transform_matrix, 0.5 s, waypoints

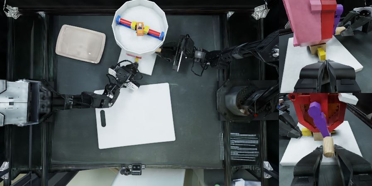R 226 -99 56, 24 95 -20, 97 -24 -1, 19. L 167 3 27, 76 -54 -35, -58 -82 2, 0. Camera 15 -8 701, 3 -1 -100, 0 -100 1
right matrix: 0.057 0.970 0.237 0.226 0.187 -0.243 0.952 -0.099 0.981 -0.010 -0.195 0.056; gripper: 0.019
left matrix: 0.292 -0.575 0.764 0.167 -0.187 -0.818 -0.544 0.003 0.938 0.016 -0.347 0.027; gripper: 0.000

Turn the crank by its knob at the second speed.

right matrix: 0.056 0.966 0.252 0.243 0.198 -0.258 0.946 -0.103 0.979 -0.003 -0.206 0.064; gripper: 0.007
left matrix: 0.315 -0.563 0.765 0.169 -0.205 -0.827 -0.524 0.009 0.927 0.008 -0.375 0.014
